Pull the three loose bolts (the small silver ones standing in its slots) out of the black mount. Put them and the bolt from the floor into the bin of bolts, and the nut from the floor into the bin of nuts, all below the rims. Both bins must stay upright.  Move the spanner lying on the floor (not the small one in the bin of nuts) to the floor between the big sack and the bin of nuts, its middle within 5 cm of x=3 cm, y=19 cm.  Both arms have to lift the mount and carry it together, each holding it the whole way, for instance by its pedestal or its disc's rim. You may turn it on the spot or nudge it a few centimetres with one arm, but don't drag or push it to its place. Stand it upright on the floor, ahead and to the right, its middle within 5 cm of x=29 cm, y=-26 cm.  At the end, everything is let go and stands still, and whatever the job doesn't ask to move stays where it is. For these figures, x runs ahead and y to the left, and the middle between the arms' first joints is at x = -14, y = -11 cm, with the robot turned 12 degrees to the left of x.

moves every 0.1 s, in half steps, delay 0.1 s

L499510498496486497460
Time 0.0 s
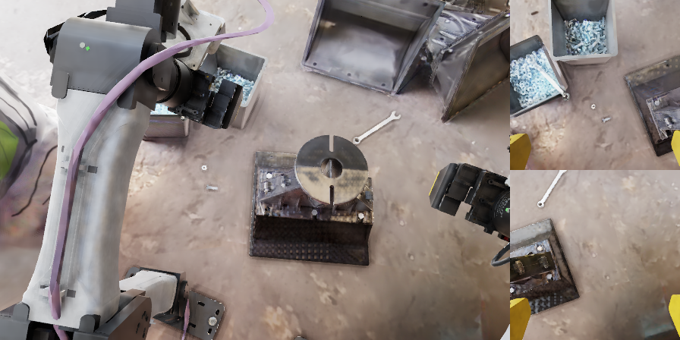C568 R580623289519588544593499462094 L480623330519588544592500460094

L500520496491472496460
L498542492485448492460
L498556488481428490472
L496572484477414487482
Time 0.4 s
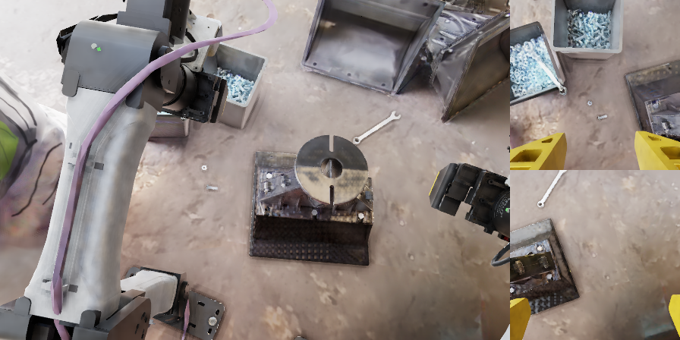C568 R580623289519588544593499462094 L481628330515590541596496473039

L493576483479404486500
L491586482482398487500
L492592481482396487500
L492602480482396487500
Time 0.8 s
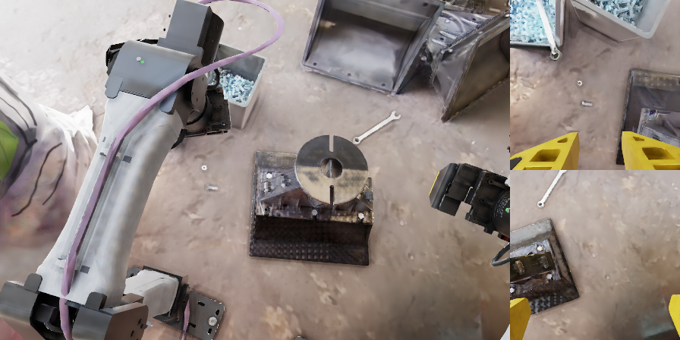C568 R580623289519588544593499462094 L481643326504595530598490516028

L493610479482396487500
L496616479483396489500
L499618480481396490500
L500604487484404490500
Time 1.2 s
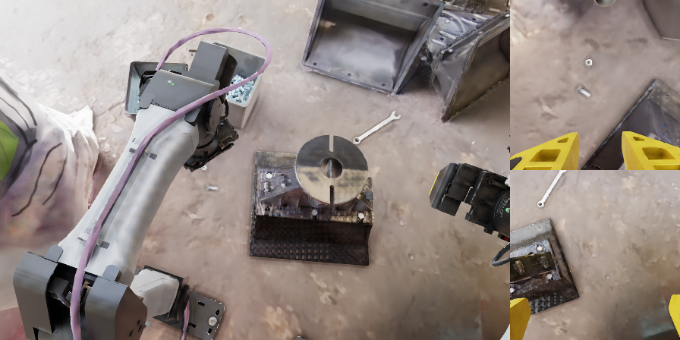C568 R580623289519588544593499462094 L481662321498598518578491562028

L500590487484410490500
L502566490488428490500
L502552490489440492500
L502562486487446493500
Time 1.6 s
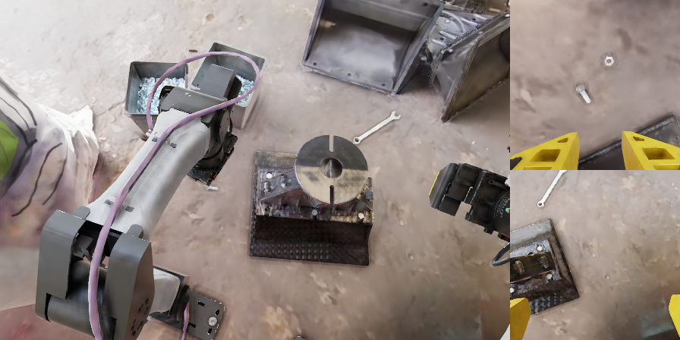C568 R580623289519588544593499462094 L482676320497599510548493588028

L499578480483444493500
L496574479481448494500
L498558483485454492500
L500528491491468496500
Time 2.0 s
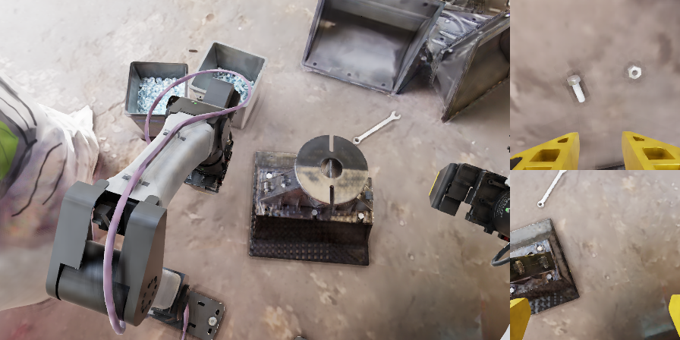C568 R580623289519588544593499462094 L482687318499600502525498597028

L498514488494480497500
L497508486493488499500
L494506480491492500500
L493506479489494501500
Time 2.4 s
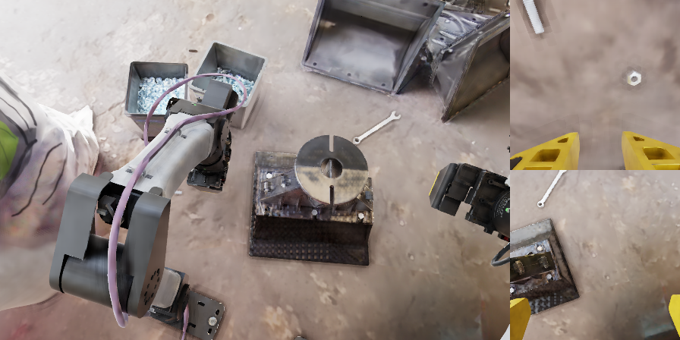C568 R580623289519588544593499462094 L483689320501600504516496599028

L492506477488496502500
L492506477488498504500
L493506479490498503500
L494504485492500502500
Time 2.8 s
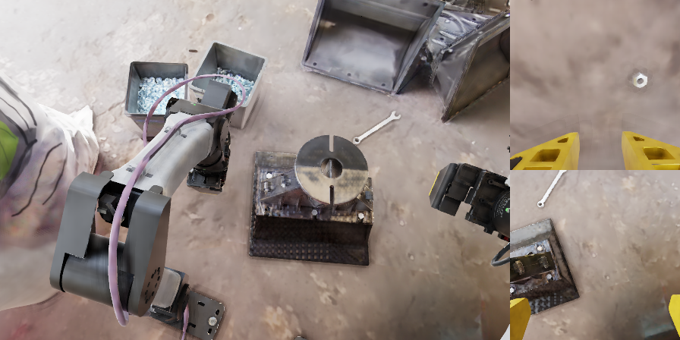C568 R580623289519588544593499462094 L483689318501600501514499599028

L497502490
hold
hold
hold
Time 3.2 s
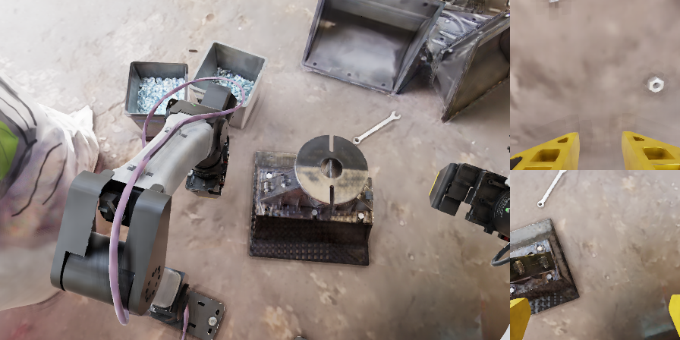C568 R580623289519588544593499462094 L482689317500600498514502599028

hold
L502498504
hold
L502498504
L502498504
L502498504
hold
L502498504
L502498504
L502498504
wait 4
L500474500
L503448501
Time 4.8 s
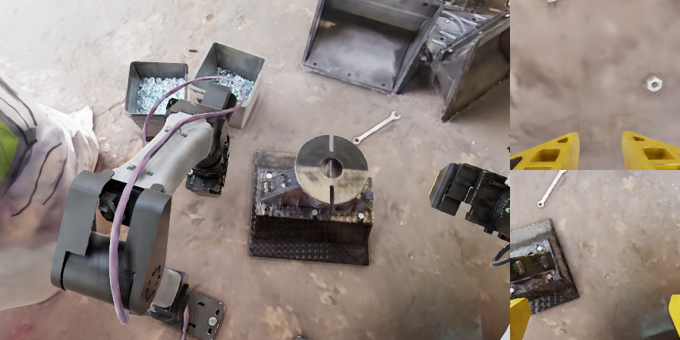C568 R580623289519588544593499462094 L482689317500600498514502599028

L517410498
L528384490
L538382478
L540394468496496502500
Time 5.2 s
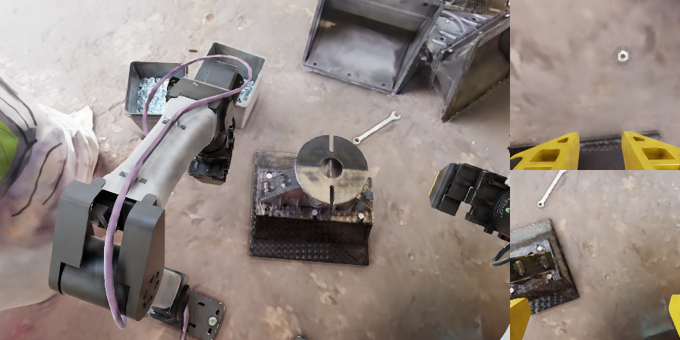C568 R580623289519588544593499462094 L486676320501600502516498599028

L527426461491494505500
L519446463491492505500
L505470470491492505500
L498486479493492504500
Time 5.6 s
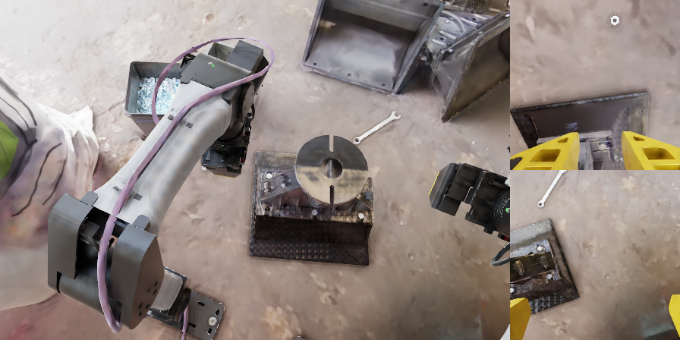C568 R580623289519588544593499462094 L492663318501600501517498599028

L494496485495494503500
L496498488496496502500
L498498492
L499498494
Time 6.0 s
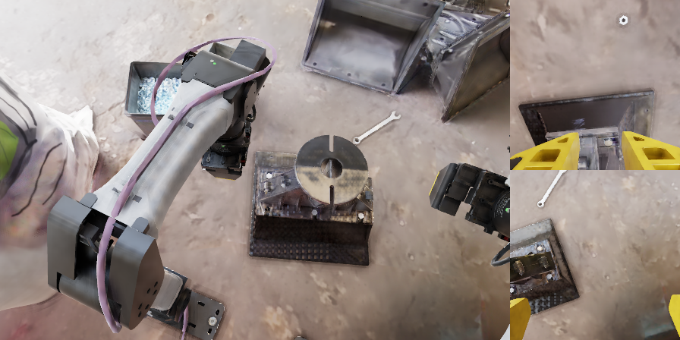C568 R580623289519588544593499462094 L492662317500600499515501599028

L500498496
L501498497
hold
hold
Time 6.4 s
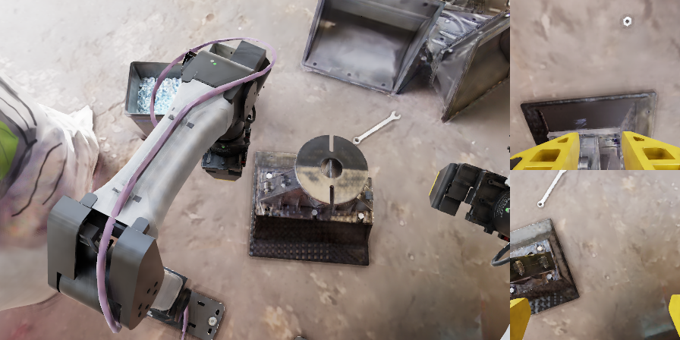C568 R580623289519588544593499462094 L492662316500600498514502599028

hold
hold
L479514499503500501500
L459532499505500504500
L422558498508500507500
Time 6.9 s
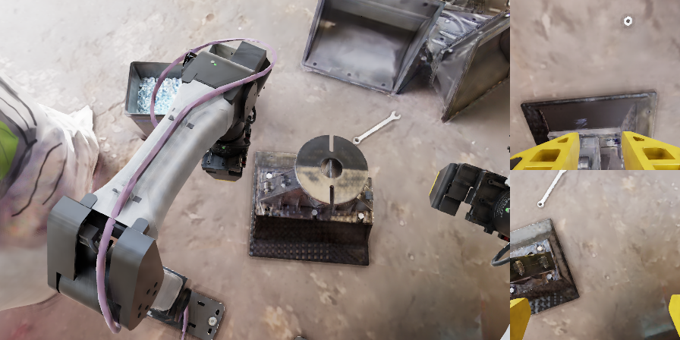C568 R580623289519588544593499462094 L491663315500600498514502599028

L395576506513500511500
L380584513519502515500
L380586520522506516500
L393578524522510516500
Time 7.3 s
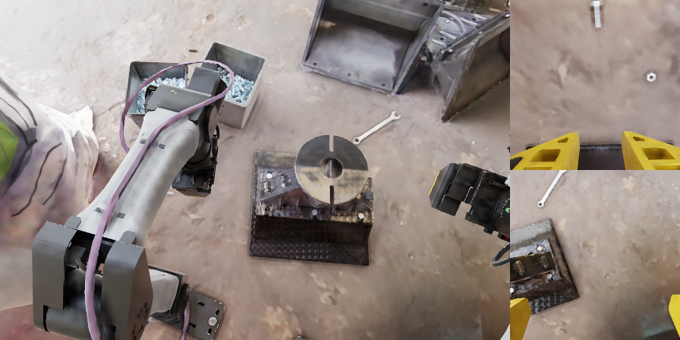C568 R580623289519588544593499462094 L475675312496600498508502600028

L405572530522512516500
L430558530521514514500
L444548527520512512500
L466528525516512510500
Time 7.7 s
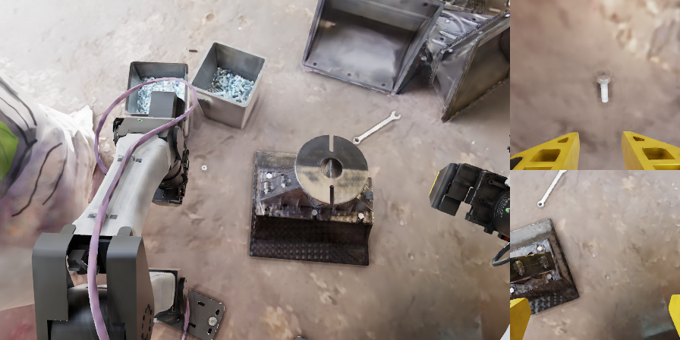C568 R580623289519588544593499462094 L462686312491600503508497600028

L477514521513508507500
L485504519510506506500
L486504512507504505500
L486504507505504506500
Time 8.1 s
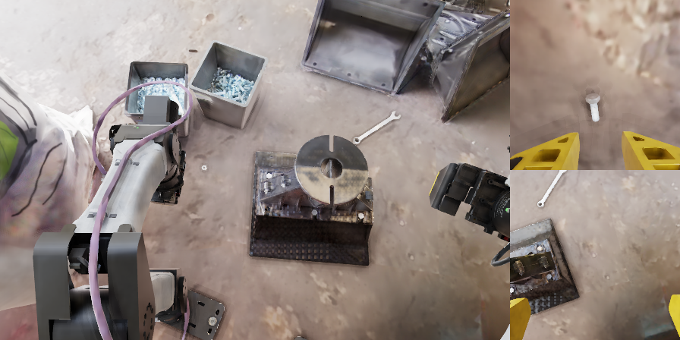C568 R580623289519588544593499462094 L460689314490599508511493599028

L487504505504502507500
L488504504503502505500
L492502502
L496500500
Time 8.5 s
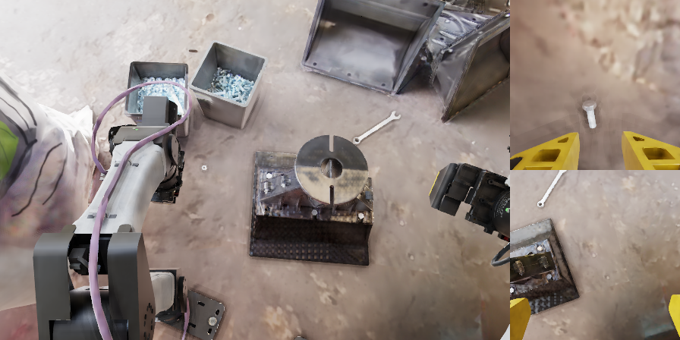C568 R580623289519588544593499462094 L459689315488599510513492599028

L498500501
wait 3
L501514493497488499500
L502526487497474499500
L502536486497474499491
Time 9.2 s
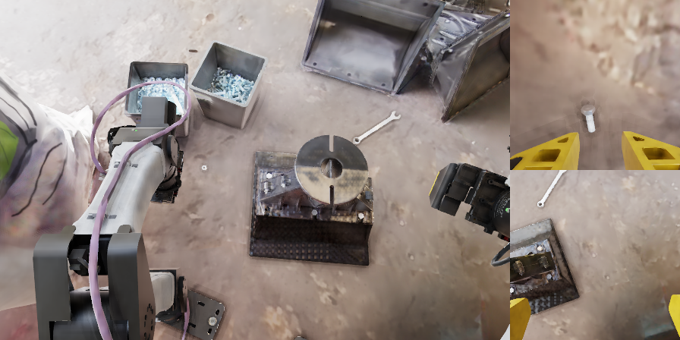C568 R580623289519588544593499462094 L458690314487599510511491599028

L502540490497478499491
L504532498499486498495
L505526504500492500500
L507522505
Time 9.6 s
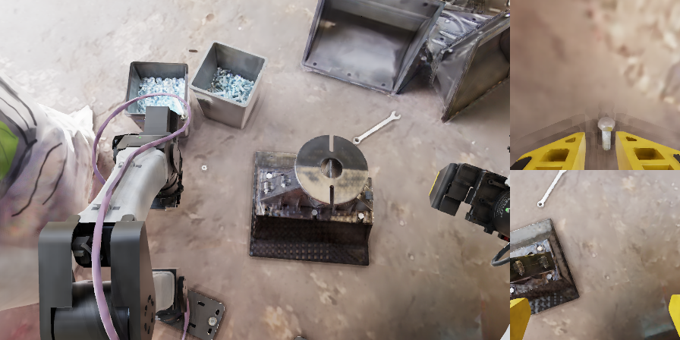C568 R580623289519588544593499462094 L458695312487599507503493600020

L508522503
L507516501
L504512500
L506512499
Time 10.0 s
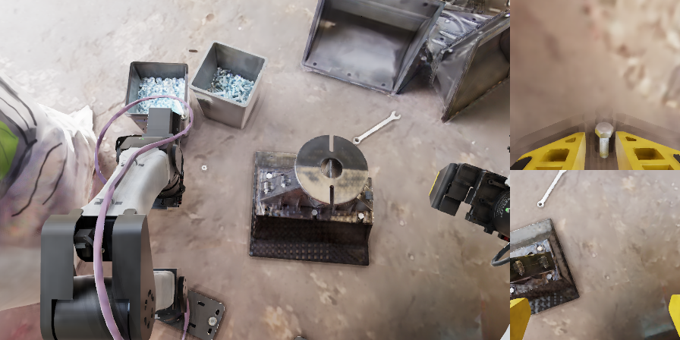C568 R580623289519588544593499462094 L458696313486599508502492600020

L506512499
L506512499499496498480
L506512499499496498480
L507512501499498498491
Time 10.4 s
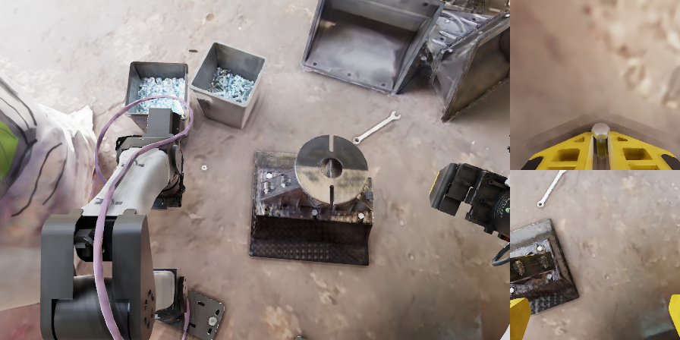C568 R580623289519588544593499462094 L458696313486599508502492600009

L506512499499498498491
L505512497497498499491
L505512497
L505512497
L505512497
L505512497
L505512497
L505512497
L505512497
L505512497
L505486497
L508460498
L518420504
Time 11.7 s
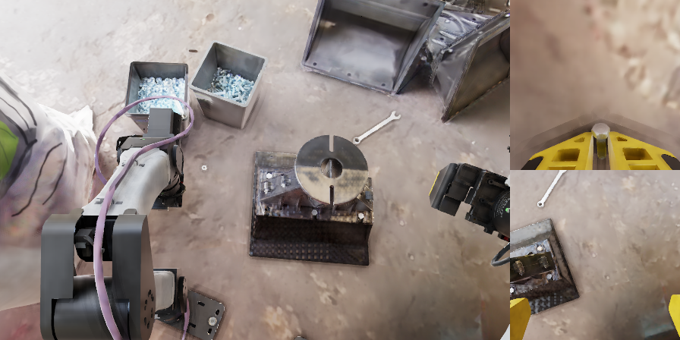C568 R580623289519588544593499462094 L458696313486599507501493600009

L529384508
L538364507
L538364496492496497491
L544378511487496498491
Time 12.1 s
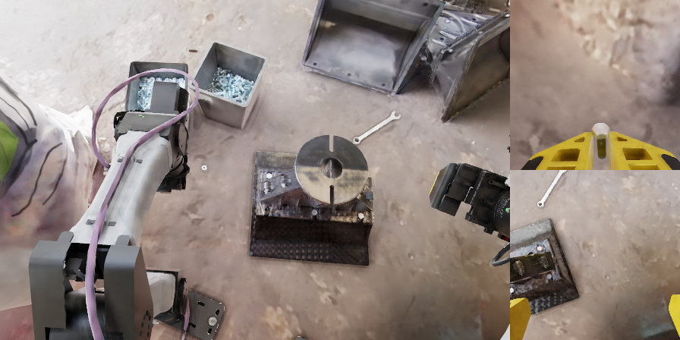C568 R580623289519588544593499462094 L463679319487598513503487599009

L547390530484496499491
L553414563482502500491
L554430582485508501491
L551446597487512500491
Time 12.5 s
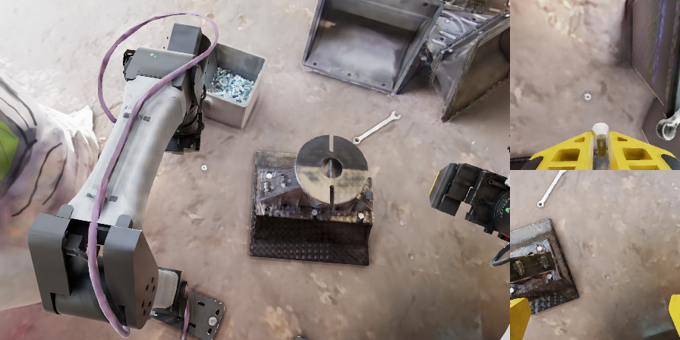C568 R580623289519588544593499462094 L471661330488598513504488599009

L551454606487514500491
L551472611487516500491
L554486612487518500491
L548512592487524500491
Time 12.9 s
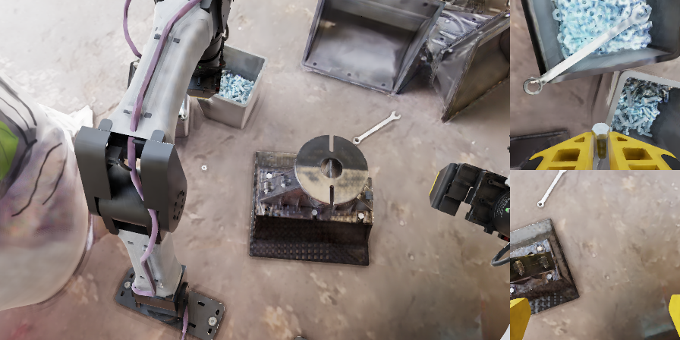C568 R580623289519588544593499462094 L479654354488598513510488599009

L542532575486528498491
L532558544484536499491
L528576533485544497491
L524588515487546496491
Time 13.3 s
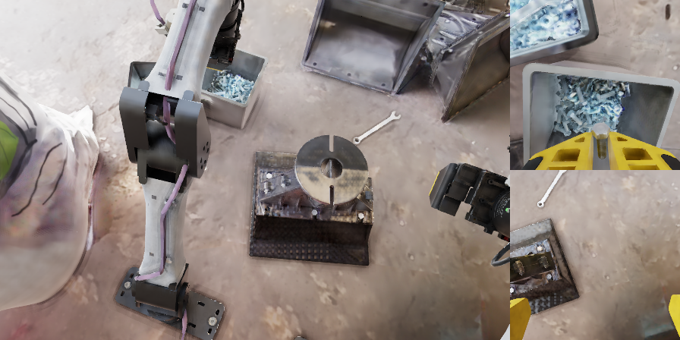C568 R580623289519588544593499462094 L484659369489599512522491597009

L520596512493546495491
L516586510495538494491
L514560513503532492491
L516520521509522491491
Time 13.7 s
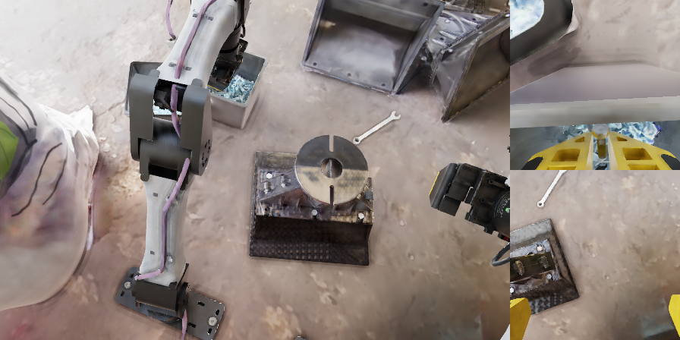C568 R580623289519588544593499462094 L485676368490599505541500591009

L513502516509514491491
L514486513507508492514
L510484506505504493513
L509484500503504494511
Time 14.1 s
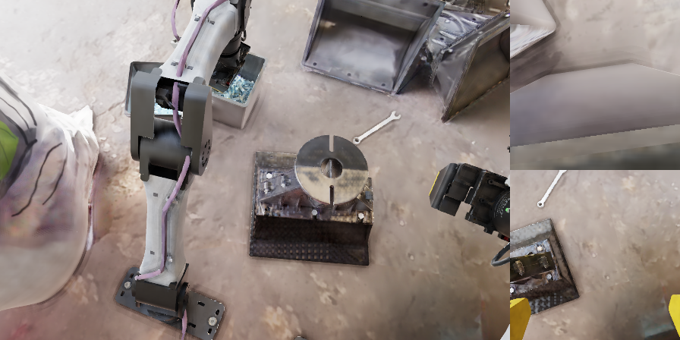C568 R580623289519588544593499462094 L486679370492599508547497588016

L509484500502502495500
L506484499
L504484498
L502484499
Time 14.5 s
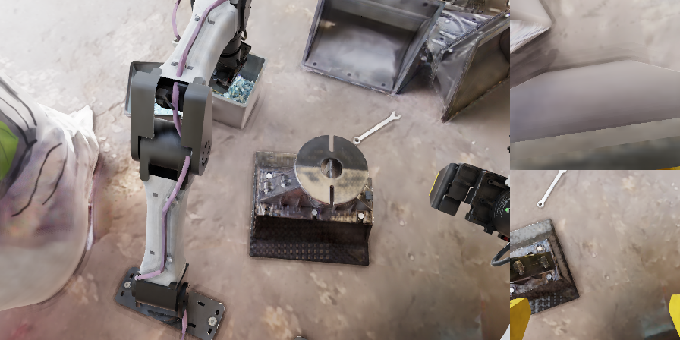C568 R580623289519588544593499462094 L487679370494599508547496588021

L502486499
L500492500
hold
hold
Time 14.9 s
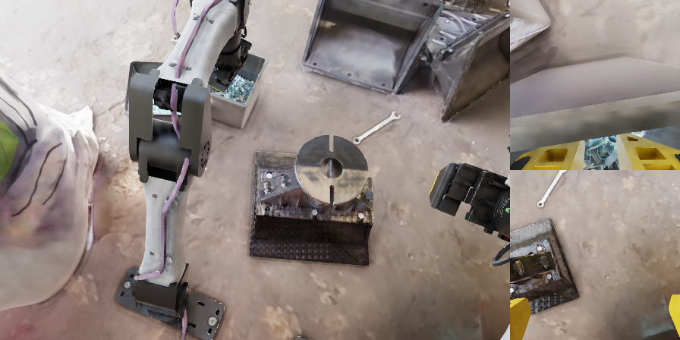C568 R580623289519588544593499462094 L487677370495599509548495588021

hold
hold
hold
L501472497503502501500
L502442495
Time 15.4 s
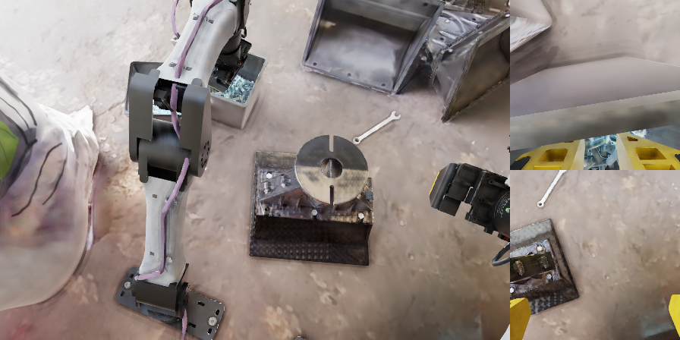C568 R580623289519588544593499462094 L487677370495599509548495588021

L506394481510514502500
L506360463516524505500
L510348441518532509500
L514346432522536511500
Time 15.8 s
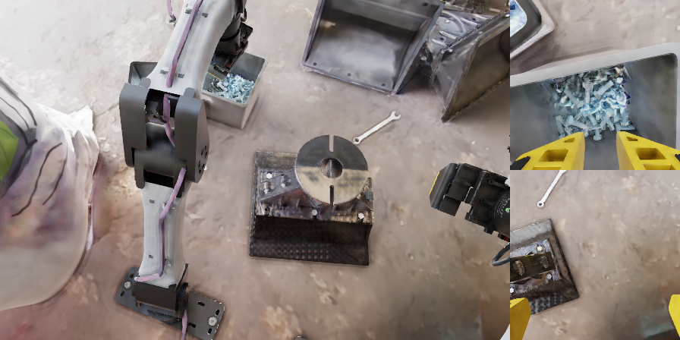C568 R580623289519588544593499462094 L488660369496599516552488584021

L511380417521536514500
L507412406517534516500
L500456410516532518500
L501482429520530521500
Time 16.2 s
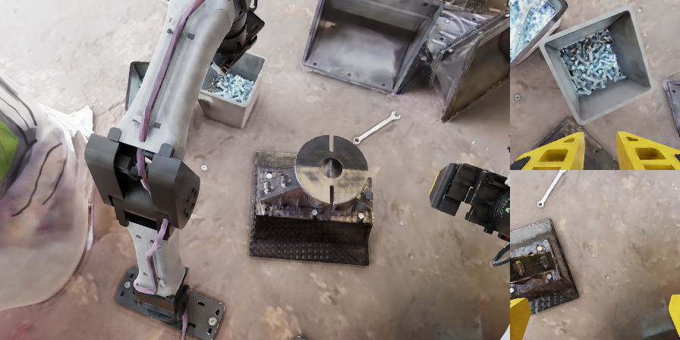C568 R580623289519588544593499462094 L491638354498595530567479571021

L501504429535538527500
L508508428550544530500
L510510411563552535500
L512502410574554534500
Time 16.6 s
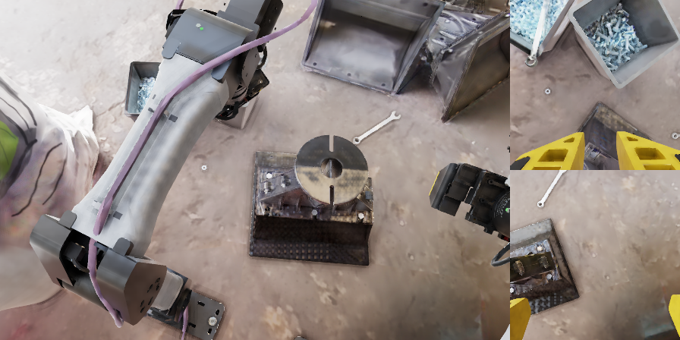C568 R580623289519588544593499462094 L491639334495591542583481552021

L516514410578552533500
L519524411577548534500
L532532422576544533500
L540534429575540531500
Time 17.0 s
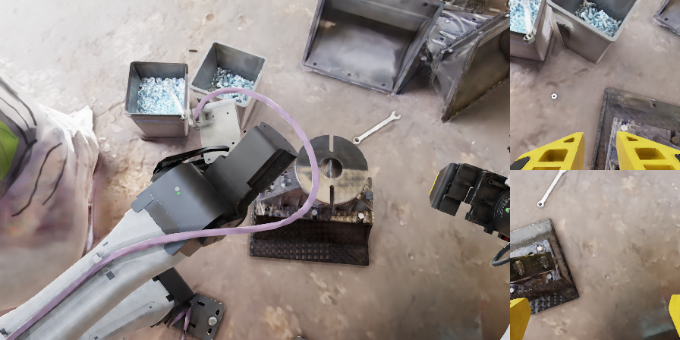C568 R580623289519588544593499462094 L494644312504571570598484510021

L541530454569528525500
L541526470564518518500
L500500500500500500500
L500500500500500500500
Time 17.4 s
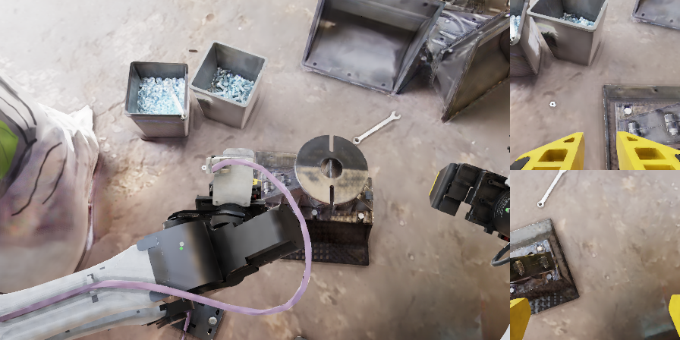C568 R580623289519588544593499462094 L495650305507561579600494496021

L521488498509510500500
L521502498507512505500
L505504509505500506500
L506506508506500503500
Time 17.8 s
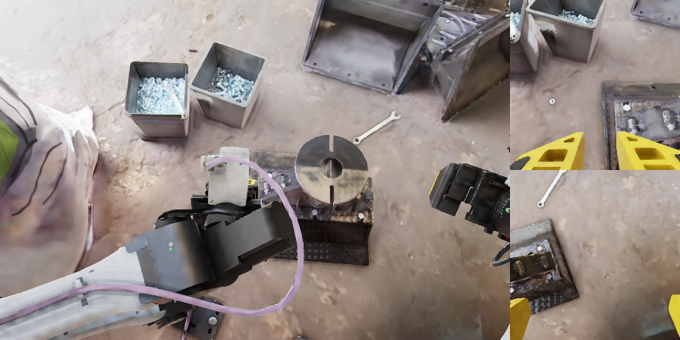C568 R580623289519588544593499462094 L495648304510561578599492493021

L506506508505500502500
L506506508505498502500
L521506505498496513500
L535506502491494523500
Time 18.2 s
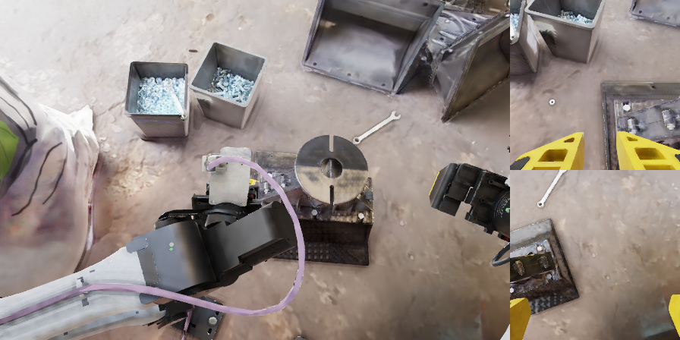C568 R580623289519588544593499462094 L495648305510561579599493493021

L547506482484492529500
L542502464481486528500
L532506449482482525500
L522512443481476528500
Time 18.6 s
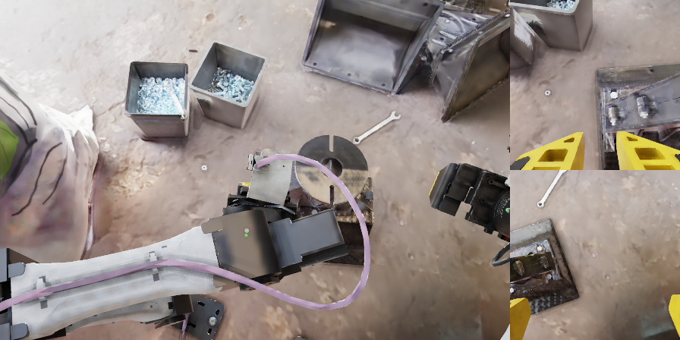C568 R580623289519588544593499462094 L506650301500569573599508492021

L512518458499486516500
L506522472515496503500
L512528489538512487500
L533536503556522477500
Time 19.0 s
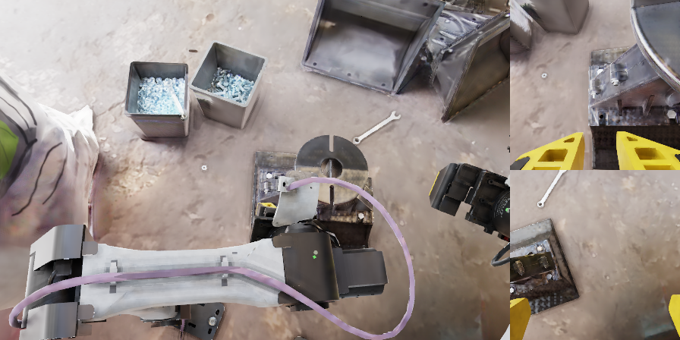C568 R580623289519588544593499462094 L511654294494569572598516493021

L555536514563528469500
L569530520563528465500
L571518524554520465500
L569508520543514471500
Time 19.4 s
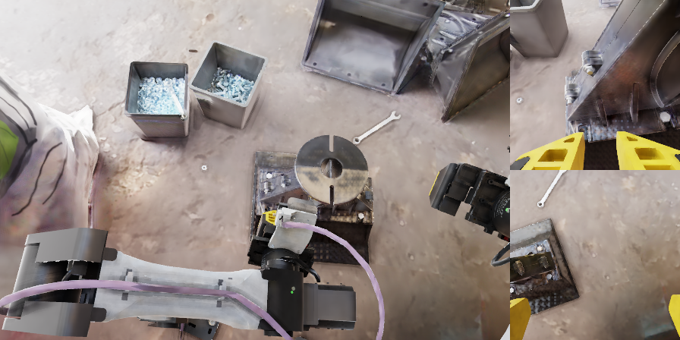C568 R580623289519588544593499462094 L515664295511548587598512481021

L567504517533504476500
L563514517526498484500
L552524518521492489500
L546530519518490491500
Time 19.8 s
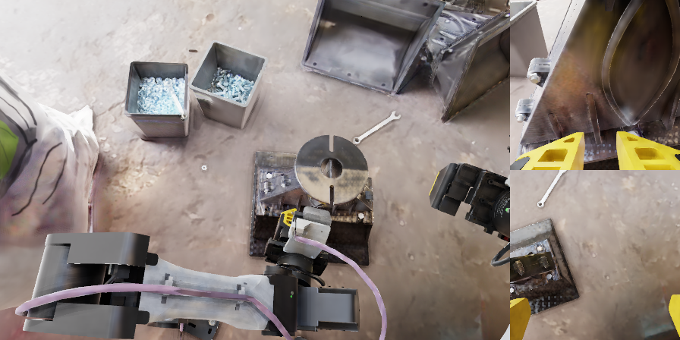C568 R580623289519588544593499462094 L525668297519534592597507478021

L538528521516490492500
L535526520516490492500
L524510515511492490500
L515500510509494491500
